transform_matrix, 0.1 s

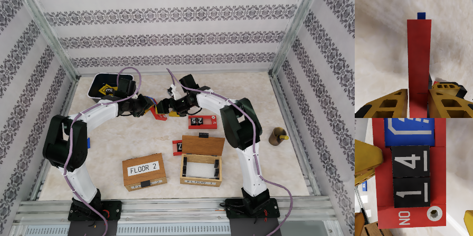R 401 36 92, 1 80 -60, 37 -56 -74, 90. L 429 105 108, 47 -48 -74, 34 -68 65, 16. Camera -167 -41 893, 56 2 -83, -1 -100 -3
right matrix: 0.930 0.367 0.006 0.401 0.216 -0.559 0.800 0.036 0.297 -0.743 -0.600 0.092; gripper: 0.090
left matrix: 0.814 0.336 0.474 0.429 0.558 -0.680 -0.476 0.105 0.162 0.652 -0.741 0.108; gripper: 0.016

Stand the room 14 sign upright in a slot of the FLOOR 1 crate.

right matrix: 0.936 0.352 0.025 0.396 0.204 -0.599 0.775 -0.002 0.287 -0.720 -0.632 0.116; gripper: 0.091
left matrix: 0.822 0.324 0.468 0.423 0.547 -0.675 -0.495 0.111 0.155 0.663 -0.732 0.118; gripper: 0.006
